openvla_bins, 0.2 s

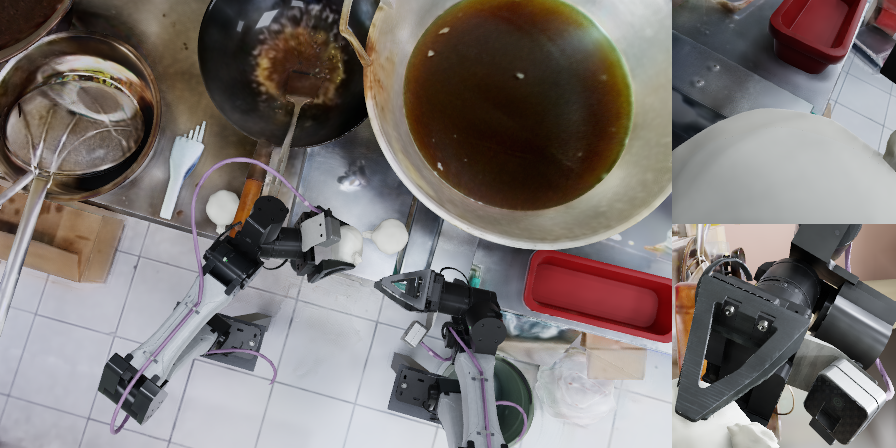R 87 105 1058, -98 -22 -3, 7 -16 -98, 89. L 17 42 1117, 93 7 36, 9 90 -42, 74. Camera 1384, 0 -12 -99

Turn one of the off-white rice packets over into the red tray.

128 128 128 128 128 128 255 123 137 116 128 142 134 207
